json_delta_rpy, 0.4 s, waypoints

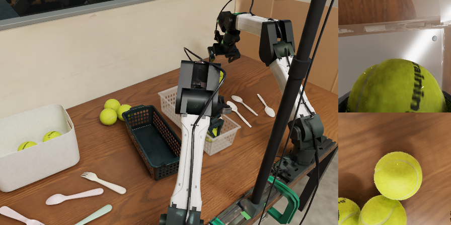R 545 -448 112, 38 -15 -91, -44 -90 -3, 92. L 265 -113 35, -30 -15 -94, -95 14 28, 65. Camera -193 437 655, 63 -49 -60, -61 -79 1

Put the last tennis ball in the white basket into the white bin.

{"right": {"position": {"x": 0.0, "y": 0.1, "z": -0.1}, "rotation": {"roll": 0.0, "pitch": -0.1, "yaw": 0.0}}, "left": {"position": {"x": 10.8, "y": 9.0, "z": 99.5}, "rotation": {"roll": -2.9, "pitch": -3.6, "yaw": 3.7}, "grip": 0.25}}
